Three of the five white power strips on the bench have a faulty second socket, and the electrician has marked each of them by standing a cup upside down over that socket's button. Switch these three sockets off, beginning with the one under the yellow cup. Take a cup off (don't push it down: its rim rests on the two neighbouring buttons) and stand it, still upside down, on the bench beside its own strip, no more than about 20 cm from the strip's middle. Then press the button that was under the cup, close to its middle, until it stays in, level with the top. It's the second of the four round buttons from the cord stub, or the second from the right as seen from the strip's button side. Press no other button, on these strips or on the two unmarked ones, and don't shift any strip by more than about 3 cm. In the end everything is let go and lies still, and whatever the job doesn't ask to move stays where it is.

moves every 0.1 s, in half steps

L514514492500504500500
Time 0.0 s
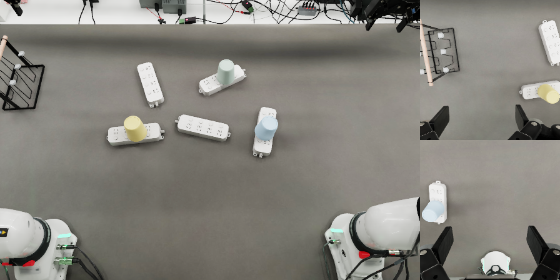C567 R629655401498600493600502494089e630591285 L362645402499600494600501497088e367592288

L528526484500506500500
L546546475500510500500
L561556465502514498500
L555550461502514498500
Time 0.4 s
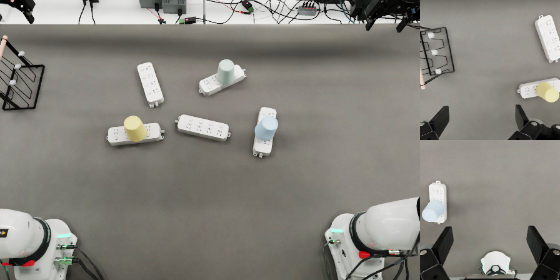C567 R629655401498600493600502494089e630591285 L368652401499600493600501492088e367591287

L557550451502514498500
L557550449504514498500
L561554447504516498500
L545538457504512498500
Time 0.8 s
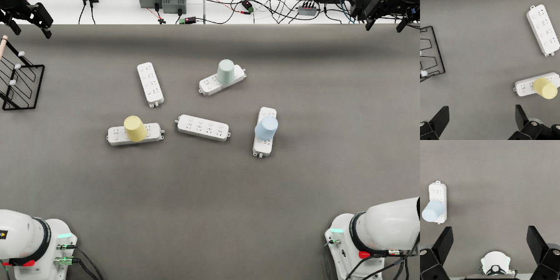C567 R629655401498600493600502494089e630591285 L375659397498600493599501487088e368590282

L547540455504512498500
L549542455504514496500
L559550453504516496500
L547538461504512496500
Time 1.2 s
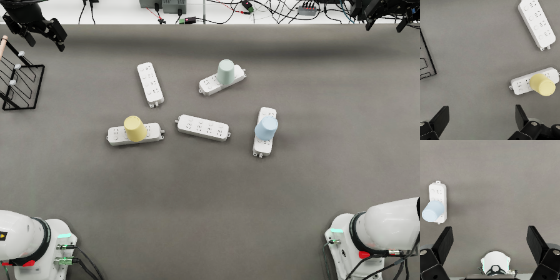C567 R629655401498600493600502494089e630591285 L383667392498600493598501481088e369589278

L549540459504514496500
L553542457504514496500
L561550453504516494500
L547536461502512494500
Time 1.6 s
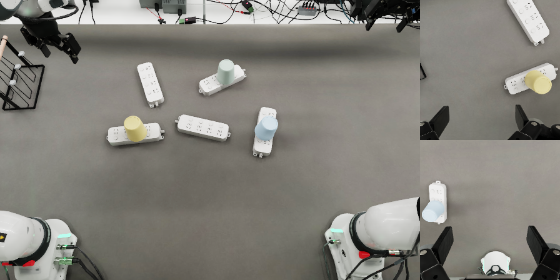C567 R629655401498600493600502494089e630591285 L390674388498600493597500475088e370589276

L549538459502514494500
L549540459504514496500
L559548457504516494500
L547536463504512496500
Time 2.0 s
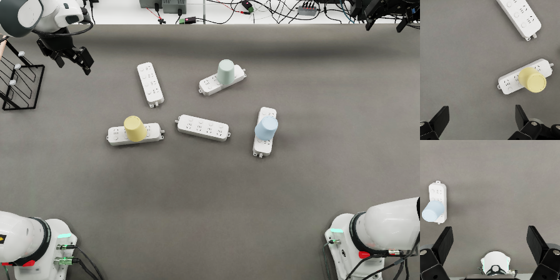C567 R629655401498600493600502494089e630591285 L398682384498600493595500469088e371589274

L549538461502514496500
L551540459504514494500
L559546457504516494500
L545534463504512494500
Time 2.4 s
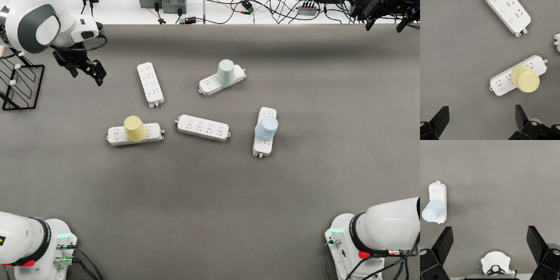C567 R629655401498600493600502494089e630591285 L407690379498600493593499462088e372589273

L547536461502514496500
L549538461502514496500
L559546459502516494500
L547534467502512494500
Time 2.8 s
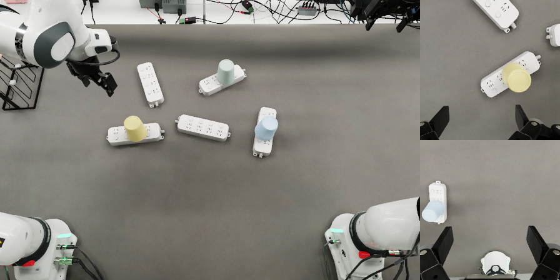C567 R629655401498600493600502494089e630591285 L413696375498600493591499458088e373589273

L547542467502512494500
L548548469502514496500
L557558467502516494500
L546546473500512496500
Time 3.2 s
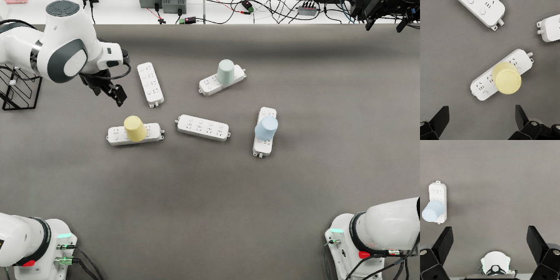C567 R629655401498600493600502494089e630591285 L421704369499600494587498451088e374589273

L546554475500512496500
L546560477500514496500
L548566477500514494500
L540556479500512496500
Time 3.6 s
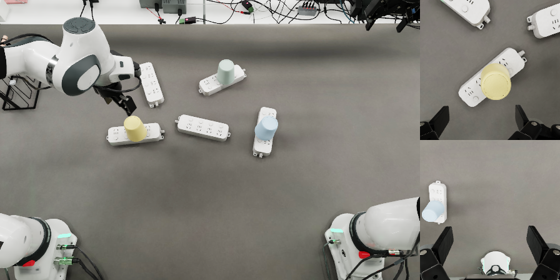C567 R629655401498600493600502494089e630591285 L427712366499600494584498446088e376589276

L530552484500508496500
L522544490
L518540492
L514536494
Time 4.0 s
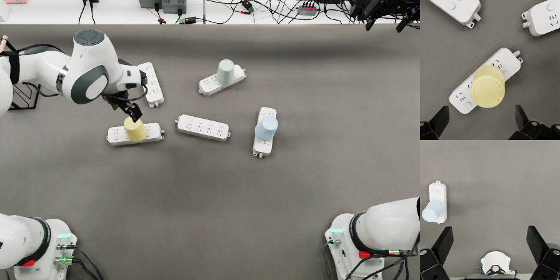C567 R629655401498600493600502494089e630591285 L430719364500600494583497444088e378590280

L514532494
L510520494
L508518496
L506516498
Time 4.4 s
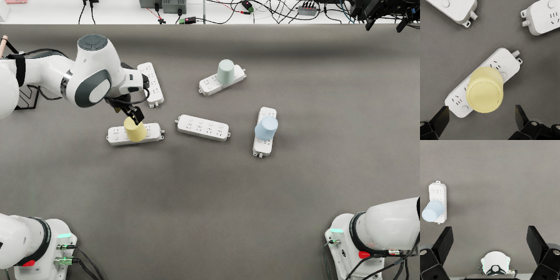C567 R629655401498600493600502494089e630591285 L431723364500600493583496444088e379591282

L506518498
L504520498
L504520498
L504516498
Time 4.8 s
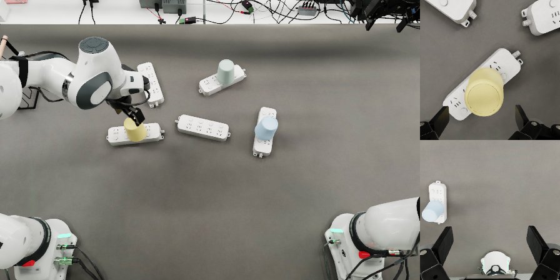C567 R629655401498600493600502494089e630591285 L431725364501600493583496444088e379591283

L504510498
L504504498
L504502498
hold
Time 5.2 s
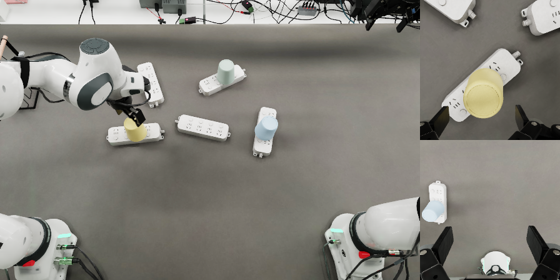C567 R629655401498600493600502494089e630591285 L432726363501600493583495444088e379592284

hold
hold
hold
L496498502
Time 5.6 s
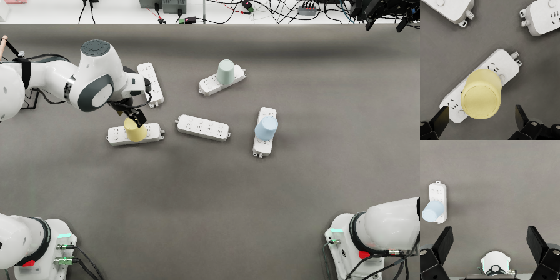C567 R629655401498600493600502494089e630591285 L432726363501600494583496444088e379592284

L496498502
L496498502
L496498502
L496498502
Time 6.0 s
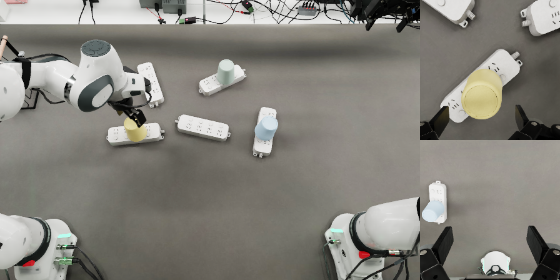C567 R629655401498600493600502494089e630591285 L432726363501600494583496444088e379592284

L496498502
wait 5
L500514500
L500530504
L500544502
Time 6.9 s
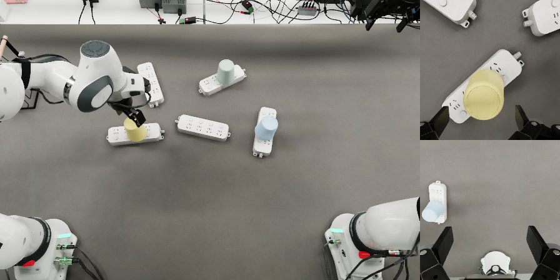C567 R629655401498600493600502494089e630591285 L431727364501600495583497444088e380592285

L502552502
L504554502
L506550502
L506542502
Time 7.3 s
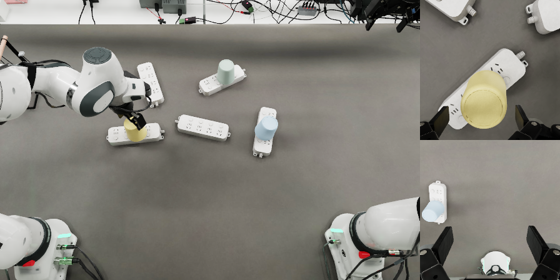C567 R629655401498600493600502494089e630591285 L431733363501600495583497444088e380593288

L506532502
L506528502
L506528502
L504530502
